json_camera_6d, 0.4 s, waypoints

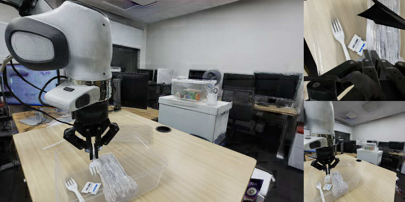R -159 144 401, -12 92 38, 90 -6 43, 8. Camera 353, 5 -97 -22
{"arm": {"position": [-0.159, 0.144, 0.401], "rotation": [-0.422, -0.393, 0.817, 0.898, -0.061, 0.435], "gripper": 0.008}}

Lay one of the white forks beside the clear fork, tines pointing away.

{"arm": {"position": [-0.182, 0.095, 0.413], "rotation": [-0.624, -0.399, 0.672, 0.758, -0.103, 0.644], "gripper": 0.000}}
